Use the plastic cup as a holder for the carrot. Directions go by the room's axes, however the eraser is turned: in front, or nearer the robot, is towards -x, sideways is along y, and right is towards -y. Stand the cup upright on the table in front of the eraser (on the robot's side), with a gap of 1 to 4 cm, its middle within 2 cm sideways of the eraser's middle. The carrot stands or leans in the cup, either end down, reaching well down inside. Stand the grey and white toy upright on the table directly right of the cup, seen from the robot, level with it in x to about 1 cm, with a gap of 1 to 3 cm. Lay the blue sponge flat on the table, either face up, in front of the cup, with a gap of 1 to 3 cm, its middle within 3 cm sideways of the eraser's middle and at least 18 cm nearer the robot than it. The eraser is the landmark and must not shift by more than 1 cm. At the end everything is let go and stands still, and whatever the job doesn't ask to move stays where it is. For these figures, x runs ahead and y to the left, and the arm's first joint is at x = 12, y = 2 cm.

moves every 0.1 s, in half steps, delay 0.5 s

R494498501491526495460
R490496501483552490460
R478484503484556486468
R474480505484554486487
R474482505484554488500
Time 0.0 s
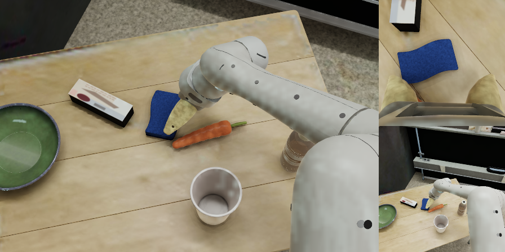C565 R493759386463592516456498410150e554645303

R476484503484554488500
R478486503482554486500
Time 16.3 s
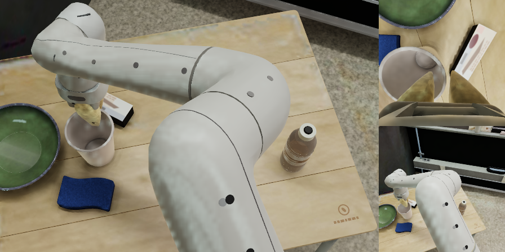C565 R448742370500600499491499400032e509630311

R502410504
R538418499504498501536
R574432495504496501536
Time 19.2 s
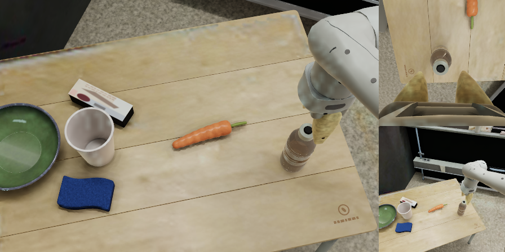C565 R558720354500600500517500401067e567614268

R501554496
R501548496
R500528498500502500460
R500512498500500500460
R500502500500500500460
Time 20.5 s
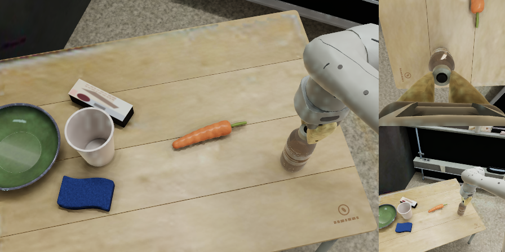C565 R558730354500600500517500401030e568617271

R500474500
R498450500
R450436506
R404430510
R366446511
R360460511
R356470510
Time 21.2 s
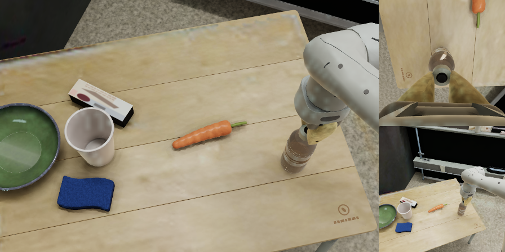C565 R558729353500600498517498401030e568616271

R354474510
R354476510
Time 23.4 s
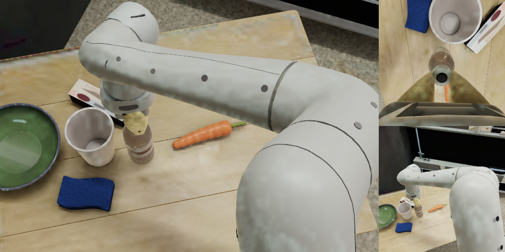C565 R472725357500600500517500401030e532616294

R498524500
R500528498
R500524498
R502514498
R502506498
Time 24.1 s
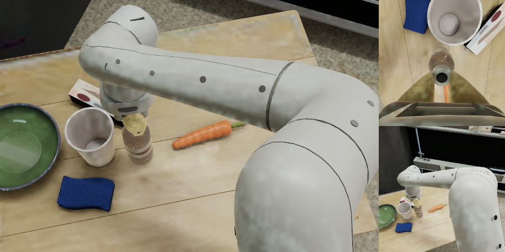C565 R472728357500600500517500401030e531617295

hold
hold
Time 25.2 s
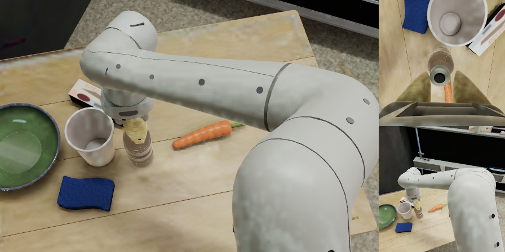C565 R472730357500600500517500401049e531618296

R513432506500500502500
R524424513503498506500
R566466528499496512524
R601508538498494518524
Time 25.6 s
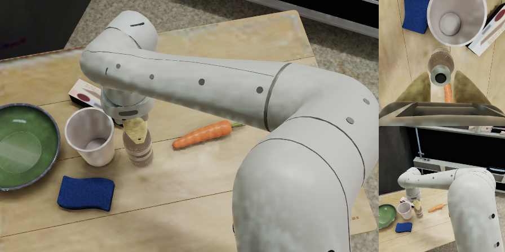C565 R472730357501600499517499401049e531618296

R626548541495496525514
R630568538491494527500
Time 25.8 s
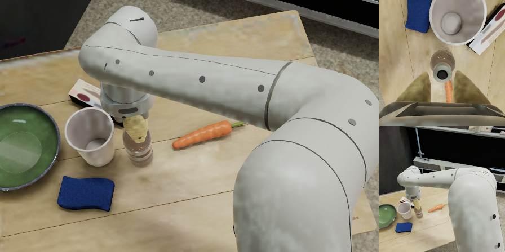C565 R472726356501600498517498401049e532617295

R632574538490494530500
R629578534488494530500
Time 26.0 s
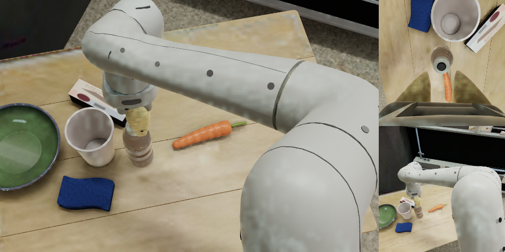C565 R475721358498600498520499402054e534616293

R625582531487494528500
R617586530489496526500
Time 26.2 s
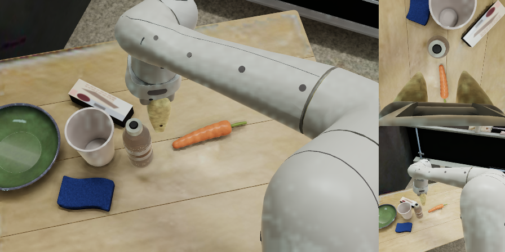C565 R484722362490599498524500403071e541618292

R592584523492498519500
R572580515494498515500
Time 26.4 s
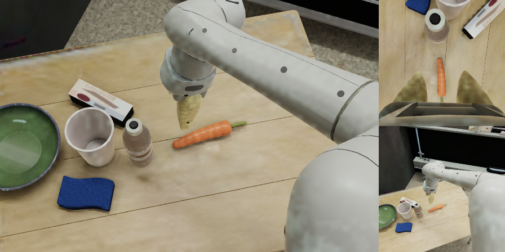C565 R495727366480598494528500404072e549624293

R537562505495498509500
R516554500
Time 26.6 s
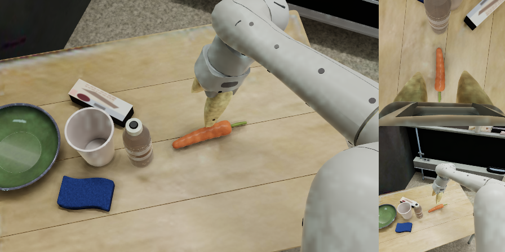C565 R507734370470595490532500405072e556633295

R502528498
R500510500
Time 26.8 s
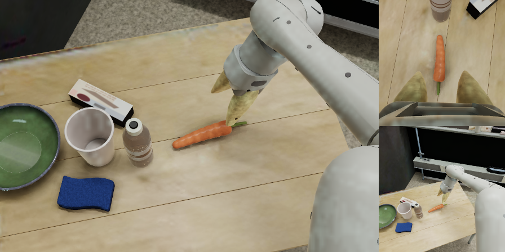C565 R517741374463592487535501406072e561643297

hold
hold
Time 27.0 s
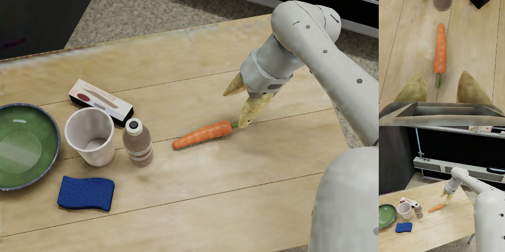C565 R523748375459590485536501407072e563651299

hold
hold
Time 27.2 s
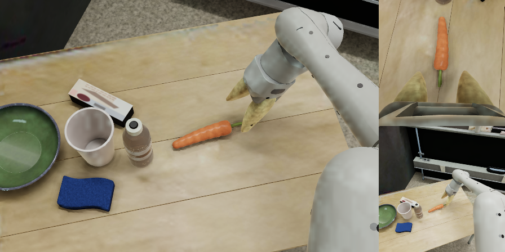C565 R524752375458589484535500406072e564654300

R492516497
R485532494
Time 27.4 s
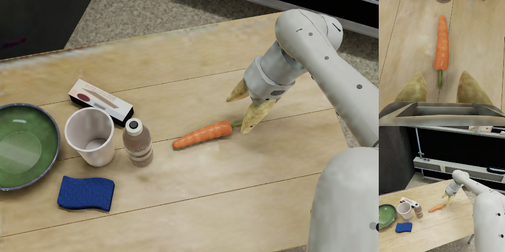C565 R524753375458589484535500406072e564655301

R478544487
R474546487
R478540489
R481534490
R489518495498500502460
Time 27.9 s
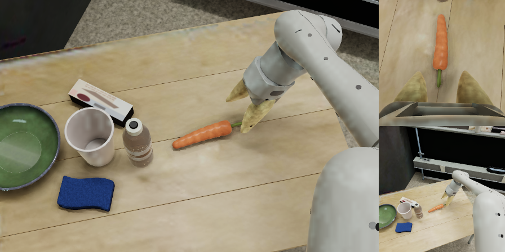C565 R524755375458590485535500406072e564655301

R494506497498500502460
R498500498500500500460
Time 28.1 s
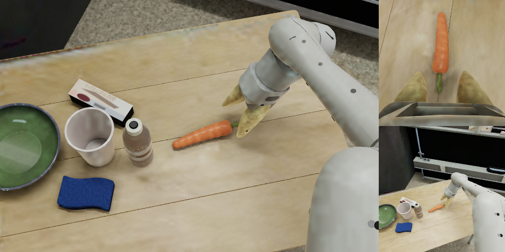C565 R522759374458590485535500406072e564657301

R498500498500500500460
R498498498500500500468
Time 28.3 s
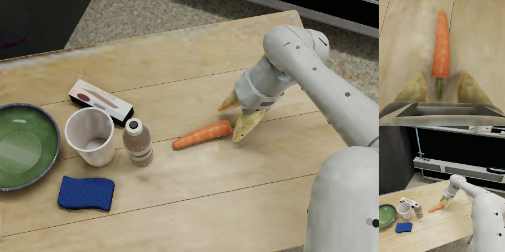C565 R520763373458590485535500406072e563658302

R498498498500500500469
R500498498500500500469
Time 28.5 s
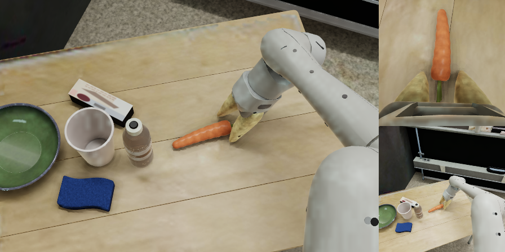C565 R519764373458589484535500406050e563659302

R500498498500500500470
hold
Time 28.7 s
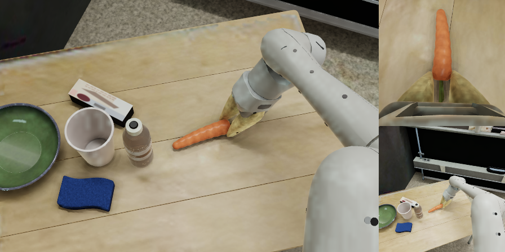C565 R519765373458589484535500406033e563659302

hold
hold
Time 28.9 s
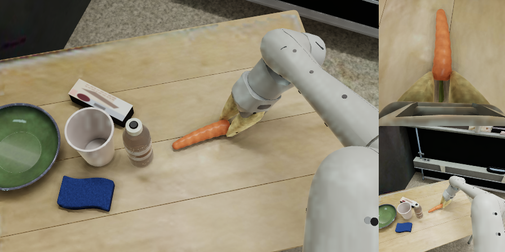C565 R519765373458589484535500406031e563659302

hold
R502474500
R502450500
R503402508511494493490
R503368512521486487490
R502344516528480482490
R504342514532478480490
R497340510535476477490
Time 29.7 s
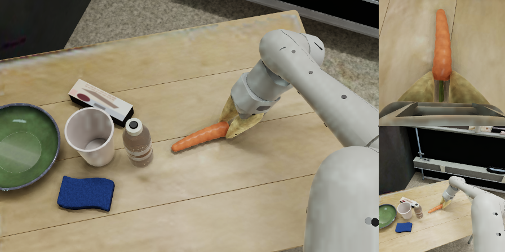C565 R518763372458589483536499407031e563658302

R493338511539472475490
R475340509541470473490
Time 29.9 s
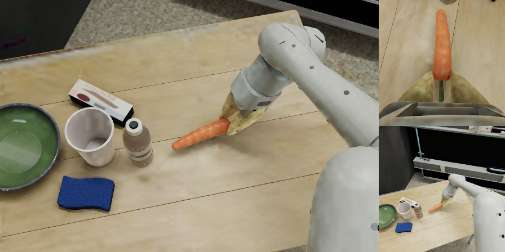C565 R519755371462591484539501408031e563651300

R454346506543468472490
R421364498543466471490
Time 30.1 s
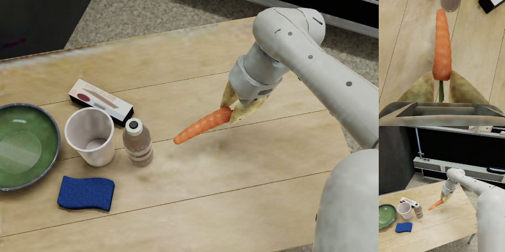C565 R519742372469595490546506411031e562640295

R401378494545466470490
R374406489545464470490
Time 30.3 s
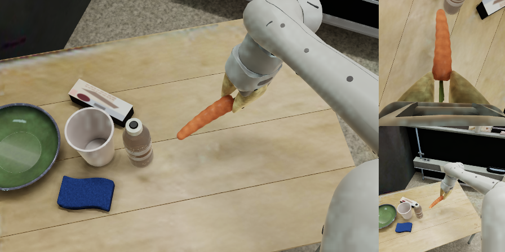C565 R520728372478598498555511417031e560629289

R363426487543466471490
R355442482541464471490
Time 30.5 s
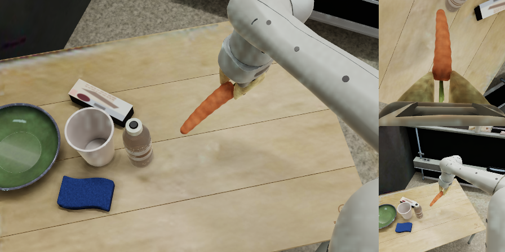C565 R518715372488599510564516425031e558619282

R351448482539464473490
R348456481537466475490
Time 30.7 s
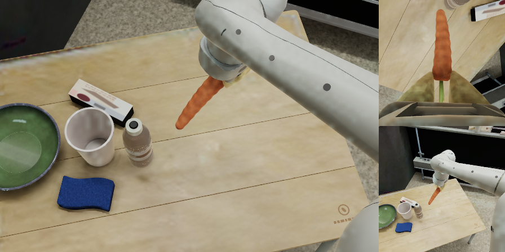C565 R511704372497597523574518435031e553610276

R348462479535468475490
R350482476530472478490
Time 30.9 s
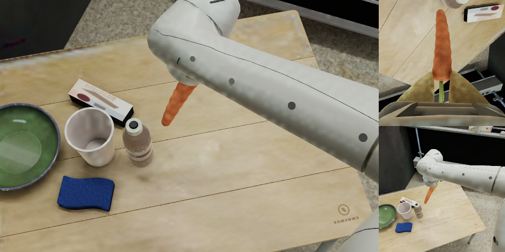C565 R500697371504593538583518447031e548604272

R352500476526474481490
R389536482520478485490
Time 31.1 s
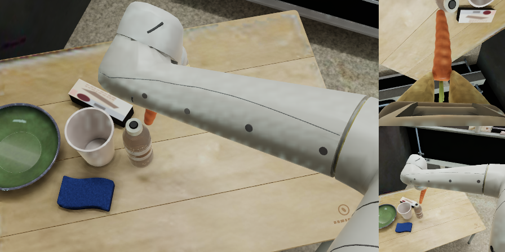C565 R487693370509586551590515459031e542601271

R424572485513484488490
R469570494505492491490
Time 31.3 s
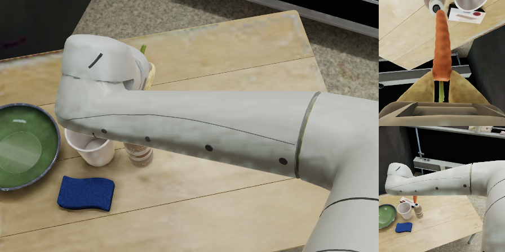C565 R474690368511577562595510471031e536599273

R483556496501496496490
R496530500
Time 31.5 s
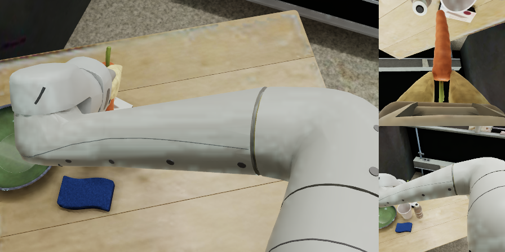C565 R461688367511569572598505480031e528599276

R496516500
R498504502
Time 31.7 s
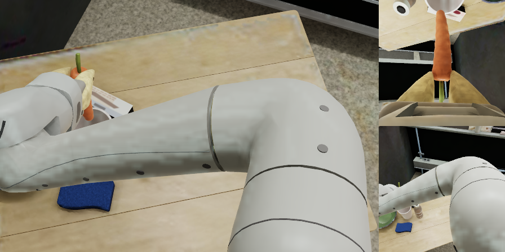C565 R451691365509563577599502487031e522601281

R498504502
hold
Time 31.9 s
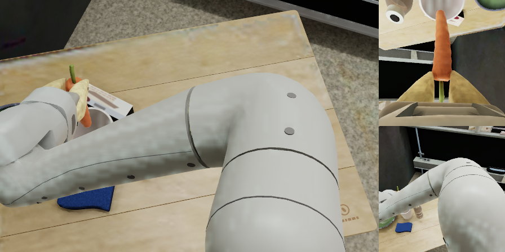C565 R448697364508561579599500489031e518603285

hold
hold
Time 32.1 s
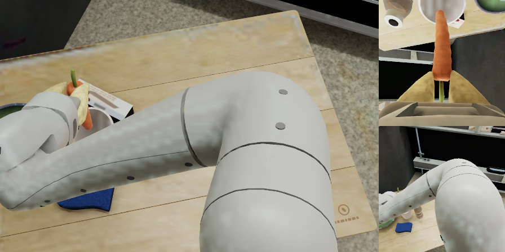C565 R448699364508561579599500490031e517604286

hold
R500524500
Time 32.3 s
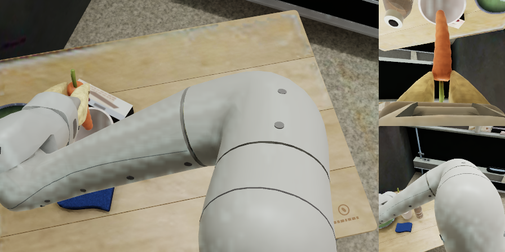C565 R448700364509561579599500489031e517604286

R500550500
R502580498
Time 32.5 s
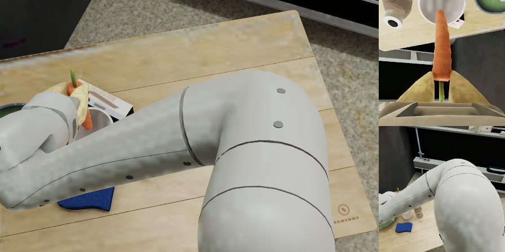C565 R448700364509561579599500489031e517604286

R500596498
R500604496
R500604496
R501588496
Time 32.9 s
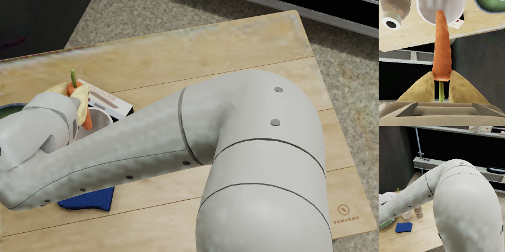C565 R448702365509561579599500489031e516605288

R501576496
R500552496
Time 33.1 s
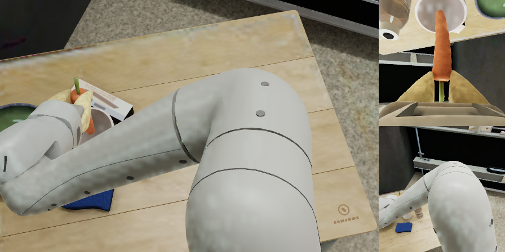C565 R448710365509560579599501489031e514608291

R500538496
R500518498
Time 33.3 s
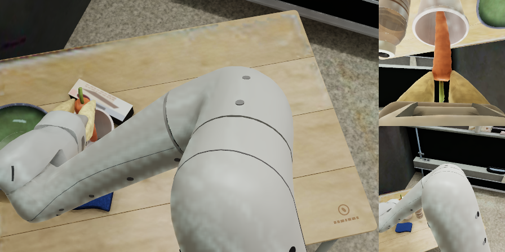C565 R448719365509560579599501489031e510613296

R502508498
hold
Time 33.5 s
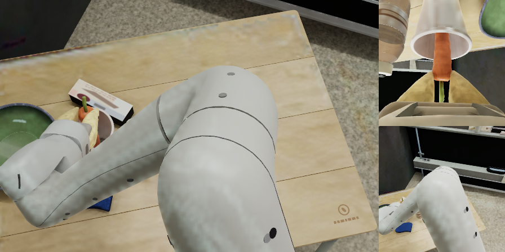C565 R448727365509561579599500489031e508617300

hold
hold
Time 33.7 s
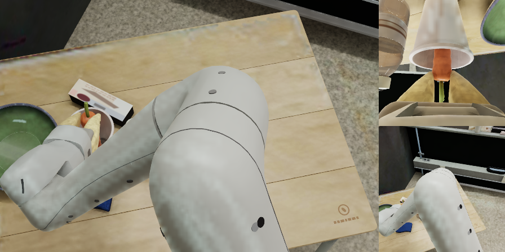C565 R448732365509561579599500489031e506619302

hold
R500500500500500500514
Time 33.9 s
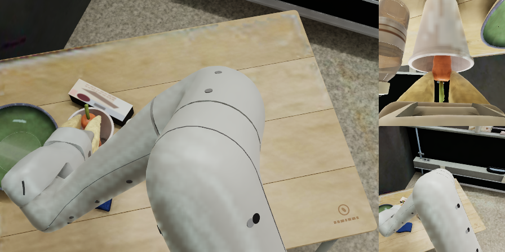C565 R448733365509561579599500489031e505620303

R500500500500500500513
R500500500500500500511
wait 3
